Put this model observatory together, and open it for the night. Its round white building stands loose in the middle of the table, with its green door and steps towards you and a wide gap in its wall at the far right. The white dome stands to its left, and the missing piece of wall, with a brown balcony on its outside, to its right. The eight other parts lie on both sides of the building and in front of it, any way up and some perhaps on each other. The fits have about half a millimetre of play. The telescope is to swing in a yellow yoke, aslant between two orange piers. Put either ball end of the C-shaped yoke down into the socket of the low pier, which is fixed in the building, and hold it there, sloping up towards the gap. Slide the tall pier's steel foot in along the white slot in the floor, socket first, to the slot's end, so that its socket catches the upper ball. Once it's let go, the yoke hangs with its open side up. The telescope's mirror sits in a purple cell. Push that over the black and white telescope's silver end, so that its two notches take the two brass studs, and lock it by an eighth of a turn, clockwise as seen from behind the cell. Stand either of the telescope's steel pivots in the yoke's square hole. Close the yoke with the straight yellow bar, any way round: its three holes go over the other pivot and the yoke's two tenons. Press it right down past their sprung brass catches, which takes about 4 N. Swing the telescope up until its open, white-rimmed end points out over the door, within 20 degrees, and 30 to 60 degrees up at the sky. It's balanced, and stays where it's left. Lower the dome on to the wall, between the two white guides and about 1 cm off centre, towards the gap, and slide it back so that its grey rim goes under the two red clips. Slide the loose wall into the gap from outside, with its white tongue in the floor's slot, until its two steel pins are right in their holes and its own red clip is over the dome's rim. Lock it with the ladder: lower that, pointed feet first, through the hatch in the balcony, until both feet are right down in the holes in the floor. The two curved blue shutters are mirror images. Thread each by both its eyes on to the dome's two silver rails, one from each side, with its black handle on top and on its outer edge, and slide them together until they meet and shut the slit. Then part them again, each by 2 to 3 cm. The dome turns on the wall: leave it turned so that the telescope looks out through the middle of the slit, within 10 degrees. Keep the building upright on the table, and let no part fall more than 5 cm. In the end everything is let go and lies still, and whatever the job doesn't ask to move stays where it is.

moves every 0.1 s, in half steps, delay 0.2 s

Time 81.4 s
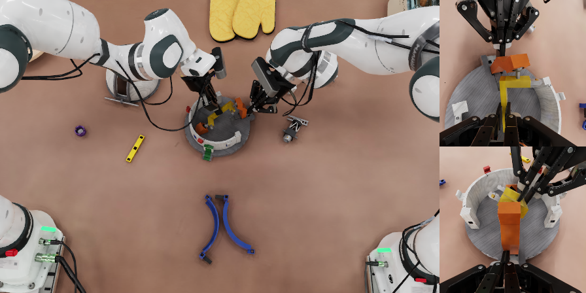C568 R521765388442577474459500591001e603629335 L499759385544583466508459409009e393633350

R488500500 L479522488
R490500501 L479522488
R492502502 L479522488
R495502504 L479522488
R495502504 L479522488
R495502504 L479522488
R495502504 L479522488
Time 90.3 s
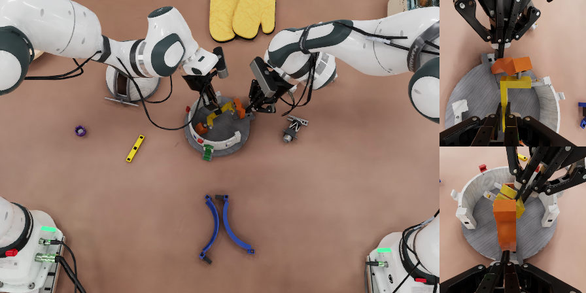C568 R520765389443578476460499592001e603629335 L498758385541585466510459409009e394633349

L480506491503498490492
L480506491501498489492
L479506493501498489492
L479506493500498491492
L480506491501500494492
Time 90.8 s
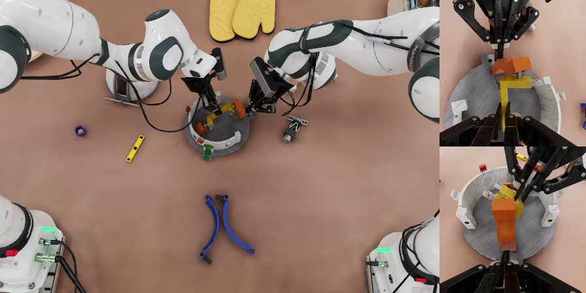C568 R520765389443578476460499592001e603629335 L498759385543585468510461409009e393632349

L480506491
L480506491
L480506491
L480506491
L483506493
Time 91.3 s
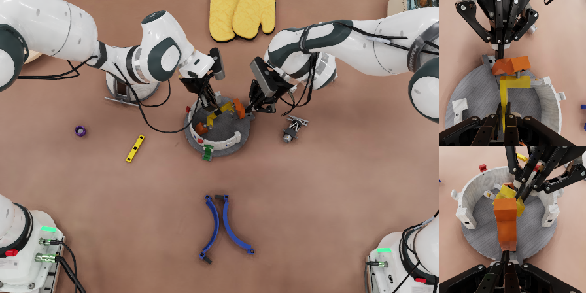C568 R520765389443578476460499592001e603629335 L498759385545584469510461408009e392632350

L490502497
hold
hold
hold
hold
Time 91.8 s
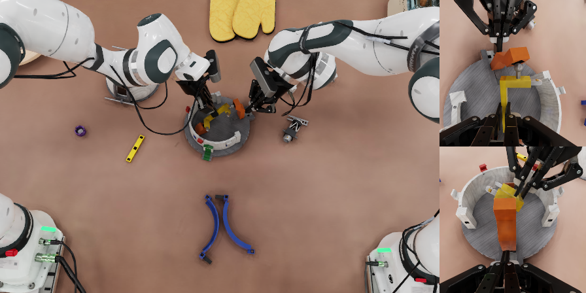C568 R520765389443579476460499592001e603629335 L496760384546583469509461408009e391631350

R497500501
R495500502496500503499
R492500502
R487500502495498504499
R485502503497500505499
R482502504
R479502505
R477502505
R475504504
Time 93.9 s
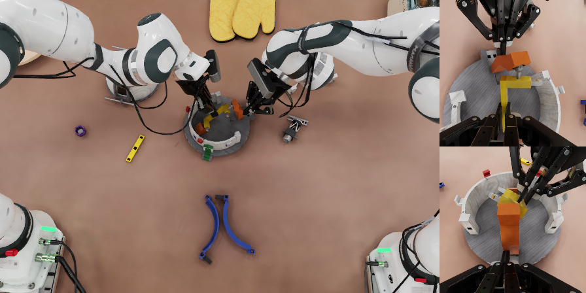C568 R518764387442577474459500591001e602629335 L496759384546583469509461408009e391631349

R494508506
R500504504
hold
hold
R503496499
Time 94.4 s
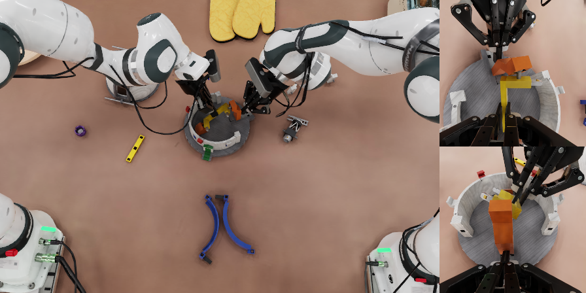C568 R516765389441576474460500592001e602631336 L495759384545583469509461408009e391631349

R504498497
R504498497
R504498497
R504496497
R504496497
R504498497
R504496497
R504498497
R504498497
R504498497
R504498497
R504498497
R504498497 L502500501500498500514
R504496497 L502500501500498500514
R504496497 L502500501500498500514
R502498496
R502498496 L506504494
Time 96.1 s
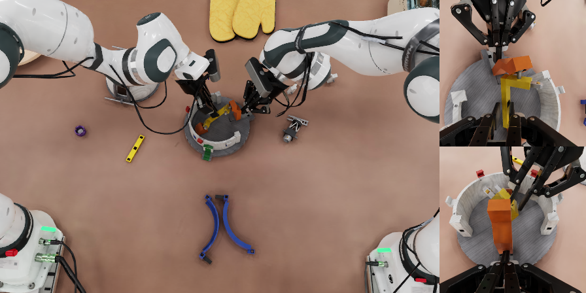C568 R516765389441577474460500592001e602631336 L495759384545583469509461408020e391631349

R502500496 L505506491
L505508491
L505508491
L506506494
L506504497
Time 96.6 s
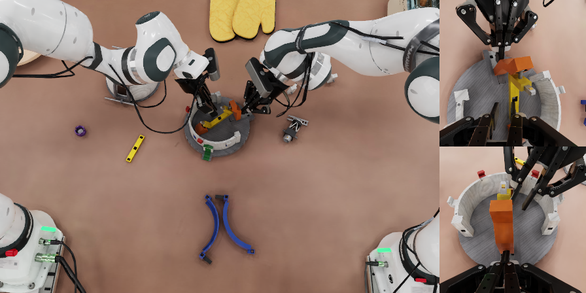C568 R516765388441577474460500592001e602631336 L495759384546584469509461408022e391630349

L505504498
L504500502
R498500499 L500496504
R496500498 L492482510
R496500498 L485470515
R495500497 L478456520
R494500499 L472448521
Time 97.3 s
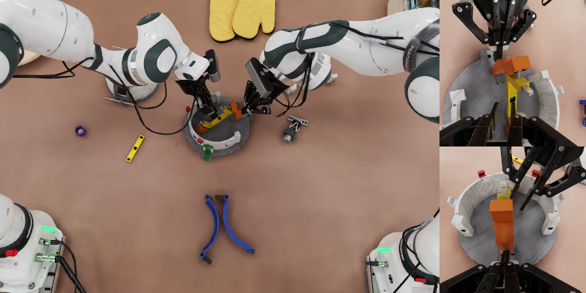C568 R516765388441577474460500592001e602631336 L495759383545583469509461409022e391630349

R496500500 L470446518
R496500500 L471450511
R496500500 L474458506
R496500500 L476466503
R496500500 L477470501
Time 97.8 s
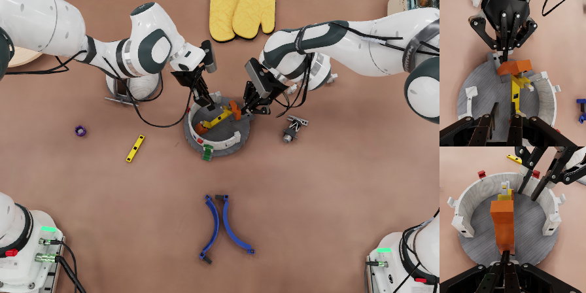C568 R516765388441577474460500592001e601631336 L493753387546583470510461408022e388627347

R496500500 L477472501
R496500500 L477472501
R496500500 L477474501
R496500500 L478478499
R496500500 L481482497
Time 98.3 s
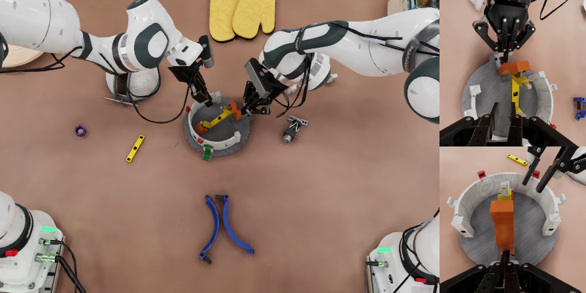C568 R516765388441577474460500592001e601631336 L491749389546583470510461408022e387626346

R496500500 L482484495
R496500500 L484486496
R496500500 L484486496
R496500500 L486486497
R496500500 L489490499
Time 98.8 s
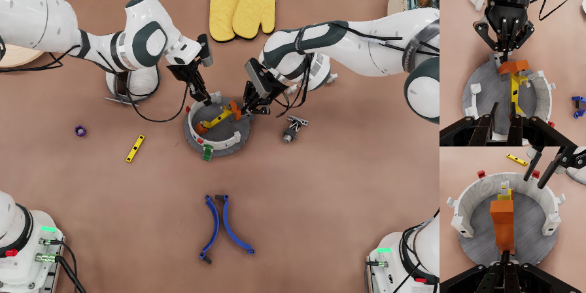C568 R516765388441577474460500592001e601631336 L490748389546583469510461409022e386625345

R496500500 L494494499
R496500500
R496500500
R496500498 L504504500
R496500498 L504504502
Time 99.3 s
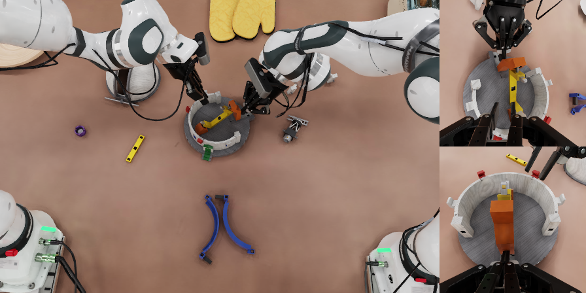C568 R516765388441577475460500592001e601631336 L488746388546583469510461409022e385623344

R496500498 L504502502
R496500498 L504502502
R496500498 L504502502
R496500498 L504502502
R496500498 L504502502
R496500498 L504502502
R496500498 L504502502
R496500498 L504502502
R496500498 L504502502
R496500498 L504502502
R496500498 L504502502
R496500498 L504502502
R496500498 L504502502
R500500500 L495504502497498501536
R502498501 L486504501495496504536
R509494505 L459504500490490510534
R517488507 L435504498483486518521
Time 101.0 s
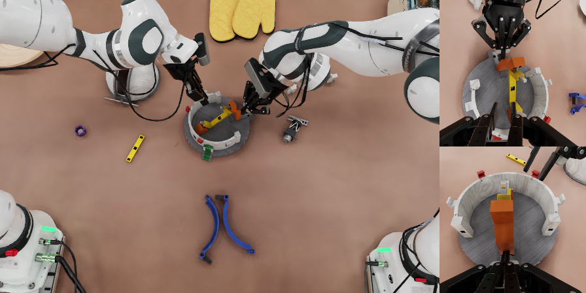C568 R516765388441577475460500592001e601631336 L488747388546583469509461409023e385623344

R526476510 L409504495479480525507
R536462513 L392500493476476530500
R541460513 L399494492482480529500
R557454509500498496499 L394492489484480532500
R572456501503496490499 L387492486485480535500
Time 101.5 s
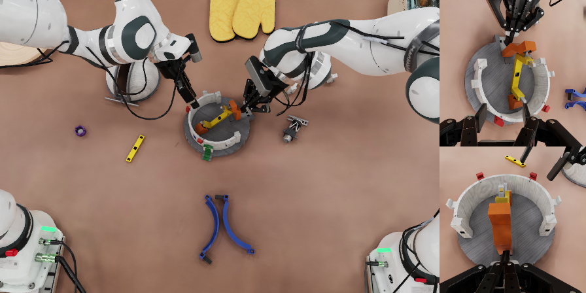C568 R516763390441577475461499592001e602630335 L479749388542583463521451415058e383623344

R576462494503494486499 L394492485486482533500
R592470482507492479499 L387494486487482536500
R605476476511490472499 L380496486486482538500
R601482474511490472499 L389496487490484535500
R610486474516490468499 L383496488489482537500
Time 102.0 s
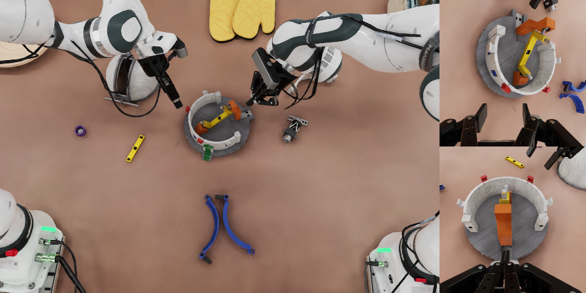C568 R523756391444580478460498592001e605624330 L465749387535583458539446426058e381620342

R616490472519490465499 L379496488488480539500
R608494475518490467499 L389494487491484536500
R614492472519490465540 L386494487490482538500
R618492472519488462540 L380494486489482540500
R609492476517490466540 L389494487490484538500
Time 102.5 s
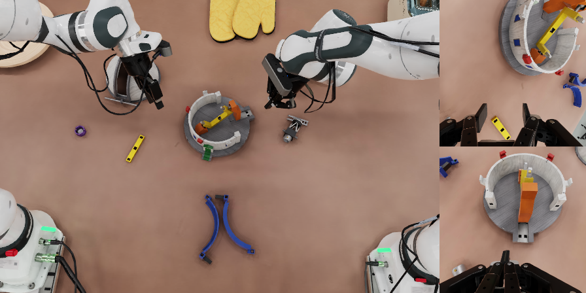C568 R537754387460590483455497589001e607617321 L450750386527584453556447437058e379619340

R612490475517490466540 L385494489492482539500
R616488475519490465532 L381492487493480542500
R607488477517490468520 L390492487493484537500
R600488475515490469508 L384490486494482540500
R598488476515490469500 L380490486493482542500
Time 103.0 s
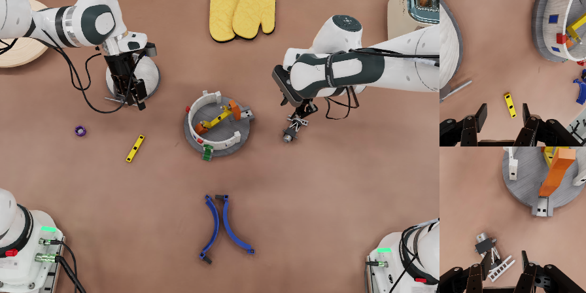C568 R551753384478597490450498587050e609611313 L436751385518584449571453447058e377618340

R585488483512492475500 L390490487495484538500
R572490485511494481500 L386490487496484541500
R561492488509494484500 L381490487495482543500
R554492493508494486500 L390490487497484539500
R543494496506496489500 L386488487498482540500
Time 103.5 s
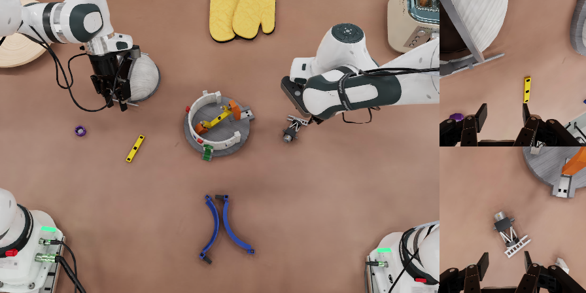C568 R564752380495600497446499584058e612608306 L419752384508583445585465460058e375617339

R535494499504496493500 L389488487498484540500
R531494501503496495500 L391486486498484540500
R531494501503496495500 L415486488499490531500
R530494503503496495500 L423486490501492528500
R530494503503496495500 L428486490502494526500
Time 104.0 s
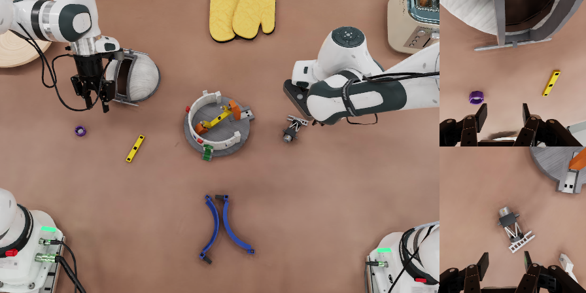C568 R566752379497600499445500584058e613607305 L404753383500581441594480471058e374617340

R525494500 L430486491502494526500
R517496498 L432484490502494526500
R506498497 L437484490501496523500
L443484491502496522500
L446484491503498520500
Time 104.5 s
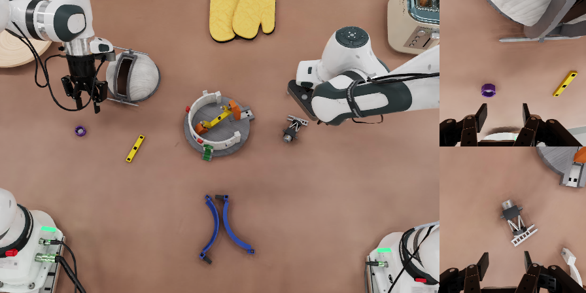C568 R570751380499600500444500583058e614607304 L398754382495580440596488477058e373617340

L446486491503498520500
L446484491503498520500
L448484492501498519500
L454484493502500517500
L458484493503500515500
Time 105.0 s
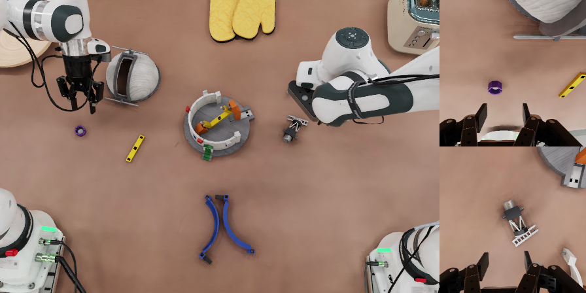C568 R570751379500600500443500582058e614606303 L394754382493579440598492479058e373617340

L462484495503500515500
L462484495502502513500
L462484495502502513500
L462484495502502513500
L471484495503500511500
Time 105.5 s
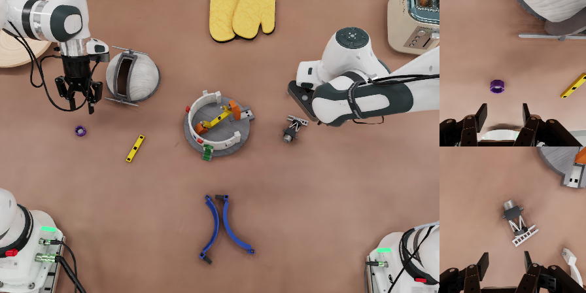C568 R570751379500600500444500583058e614606303 L393754382492579439598494480058e373617340

L481486494502500508500
L491490495
L497496496
hold
L502506501
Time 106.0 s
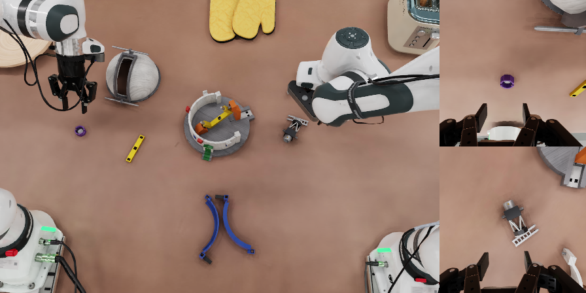C568 R570751379500600500444500583058e614606303 L388751381488579440598500480058e372616338

L504506502
L503506504
L503506504
L503506504
L503506504
L503506504
L503506504
L503506504
L504504505
L504504505
L503502506
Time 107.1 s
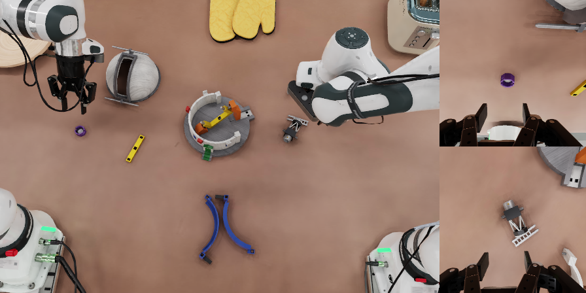C568 R570751379500600500444500583058e614606303 L388751380488579440598500480058e372615337

L502500505
L502500505
L500500504
hold
hold
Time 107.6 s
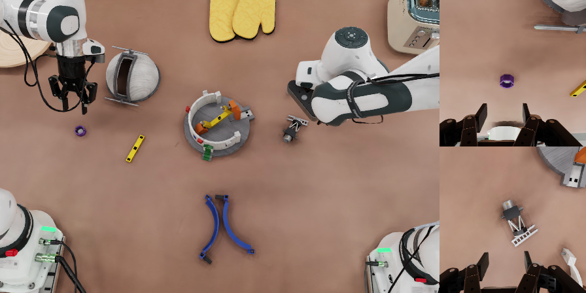C568 R570752379500600500444500583058e614607304 L389752381488579440598500479058e373616338

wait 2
R497500501500496500500 L499510502500502500500
R493502501500492500500 L501520503500504500500
R484506500500482500500 L500538500501506498500
R474512502498470499500 L500554496499508497500
R462518502498458499500 L499566486499508497500
R456522505498452499500 L496570475498508499500
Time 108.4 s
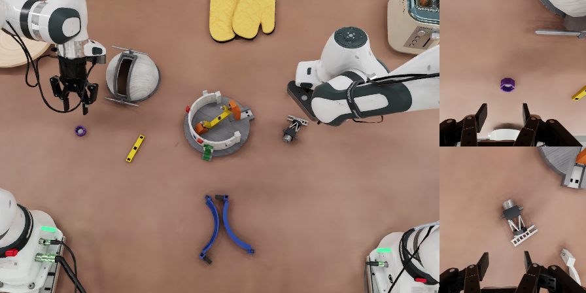C568 R570752380500600500441500580058e613607304 L388755382487580441598500478058e373617339

R456532505497452501500 L493564467499506497500
R458538506499456502500 L492554461
R466550504499464502500 L490540460
R473558503500474500500 L490528465
R481562501500482500500 L490518469
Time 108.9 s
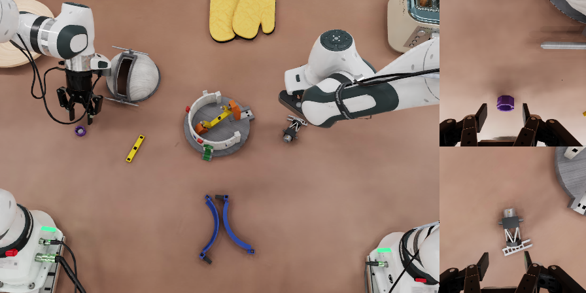C568 R563756380501600500422501563058e610609309 L388767379485579441597500476058e374621345

R486562501499488502500 L491512475
R488554500499492502500 L491506479
R490546501499494502500 L492504482
R492534502 L492502486
R494524503 L492500486
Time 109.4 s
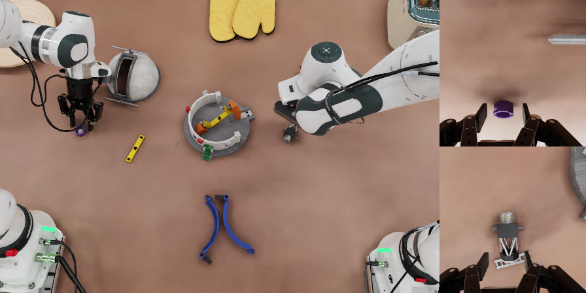C568 R562767380501600499417501556058e605614316 L388771375485579441597500476058e374622346

R495514502 L493500487
R496508503 L493500487
R497504501 L493498487
L495496493
L496492495
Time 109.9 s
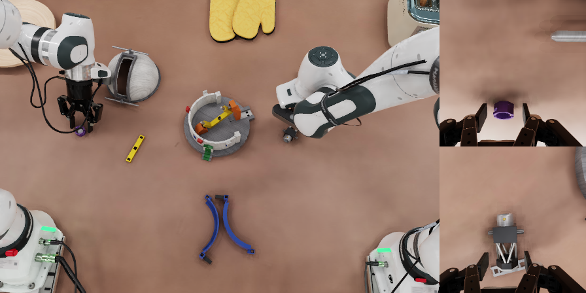C568 R561771381501600499417501556058e604616319 L387772374485579441597500476058e374622346

L498490499
L500490500
L500492500
R498502499500498500460 L500494500500500500460
R498502499500498500460 L501498498500500500460
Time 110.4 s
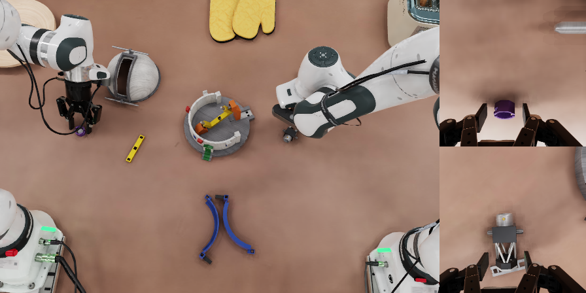C568 R561771381501600499417501556058e604616319 L387771374485580441597499475058e374622345

R498500499500500500460 L501500498497500501460
R498500499500500500460 L501502498497500501462
R498500499500500500467 L501502498497500501470
R498500499500500500467 L501502498497500501470
R498500499500500500467 L501502498497500501470
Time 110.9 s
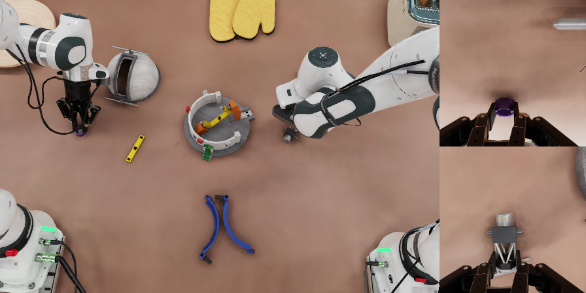C568 R561771381500600499416501555032e603616319 L386771374485580442597499475031e374621344

hold
hold
hold
L502504501
L503504504
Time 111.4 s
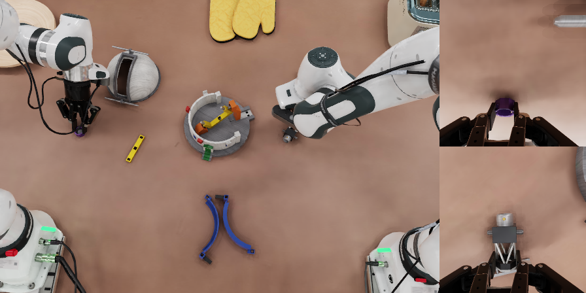C568 R561771381500600499416501554032e603616319 L386770373485579441597499475031e374621344

L503504504
R502494501 L503498504
R502490501 L502492505
R502470501 L502472505
R502450501 L502454505
R501428498 L503432506
R506408494 L504416505
R506406489 L505416503
R506412485 L504422500
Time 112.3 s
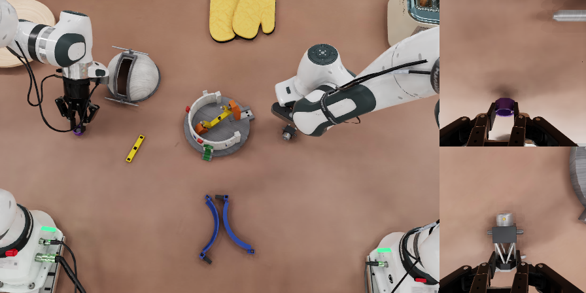C568 R560768382500600500416500555032e604615318 L386767373484578439597500474031e374620343

R506436481 L506446497
R507458479 L506466494
R508474477 L508482490
R509482475 L507490488
R509482475 L507492488
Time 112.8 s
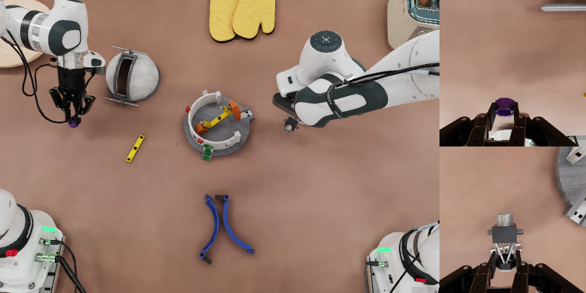C568 R560758384501600501416500554032e607611312 L386757375483579440597501474031e373616338

R509482480 L507492488
R508482486 L508490490
R507486492 L507490492
R505494496 L506492497
L504494497
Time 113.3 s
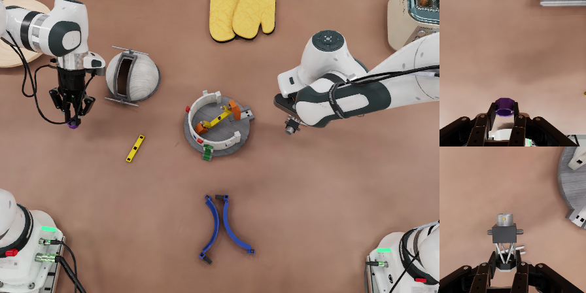C568 R560757381501600499416501555032e608610310 L386757374483578440596501473031e373615337

R499504502
R498506504
R497504505 L501506503
R497504505 L500506504
R497504505 L500506504
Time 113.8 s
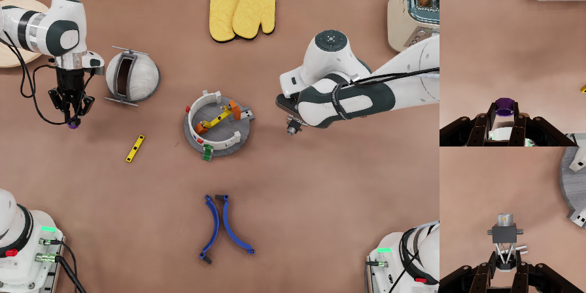C568 R561755380501600499416501555032e609609309 L387755373485579441597500474031e373614335

R495504504 L500506504
R495504504 L499506502
R495504504 L499506502
R495504504 L499504502
R495504504 L502504501
R495504504 L502504501
R495504504 L502504501
R497504505 L502504501
R497504505 L501502503
R497504505 L501502503
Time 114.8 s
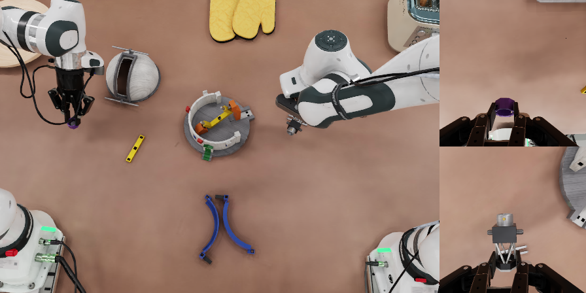C568 R561755380501600499416501555032e609609309 L386756373485579441597499475031e373614335

R498504504
R498502504 L501500503
L500498504
L500498504
L500498504
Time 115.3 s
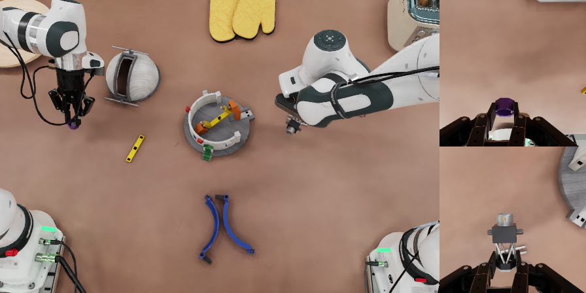C568 R561756381501600499416501555032e609610310 L386756373485579441597499475031e373614336

hold
hold
hold
hold
hold
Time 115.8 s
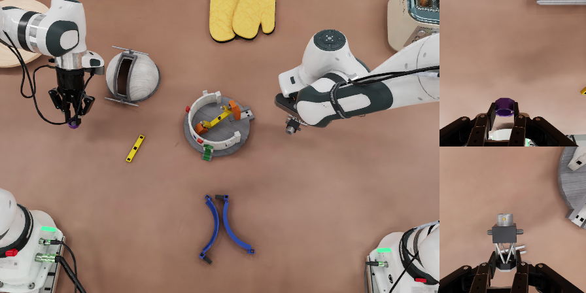C568 R560756381500600499416501555032e609610310 L387756374485579441597499475031e373614336

hold
R509490496 L512500495504500500490
R517480494 L524500490507500499490
R535456487 L552502481517500498490
R551432482 L572502469525498496490
R552430476 L563500464524498497490
R562418466 L565492456528498499490
R569412458 L566488454530498499490
R573408454 L576486453533498498490
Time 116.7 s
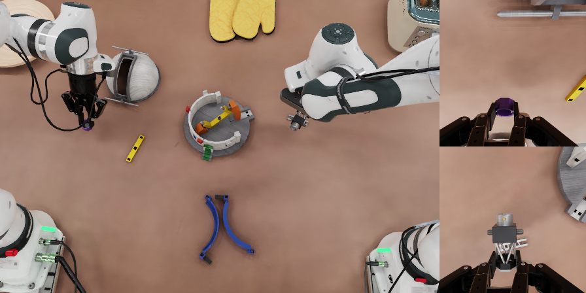C568 R564751382500600500416500555032e612608306 L397759373488584447596498474031e374613333

R562426459 L554484457528498499490
R562424459 L555486455528498499490
R564424458 L560488458531496497490
R570418456 L570490456534496496490
R558434461 L552490460527496497490
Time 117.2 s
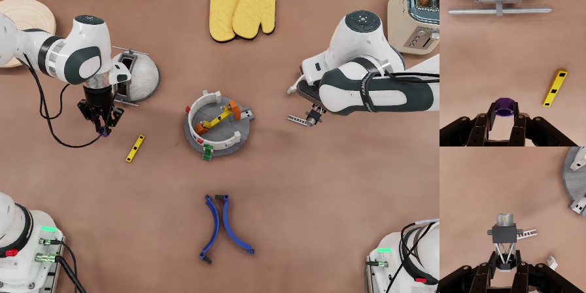C568 R573738379500600500416500555032e619603294 L411759368489591461596500473031e377609325

R555436462 L553488458527498497490
R552440460 L558488461530496496490
R554438459 L571490459532496495490
R544450465 L551488462527496497490
R539458467 L551488462527498497490
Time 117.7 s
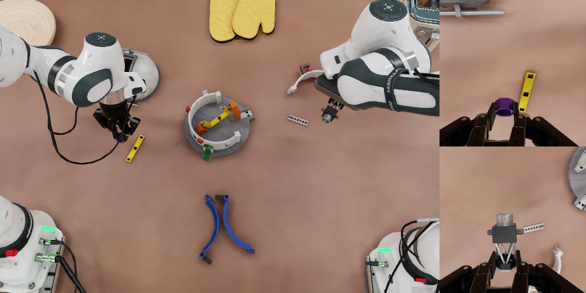C568 R581727377500600500416501555032e625602283 L425760363493597475597500474031e379607319

R533468470 L553488465531498497490
R531472469 L562488466534498496490
R527478472 L543488471528500499490
R523482474 L547488469529502498490
R520486477 L552490472531502497490
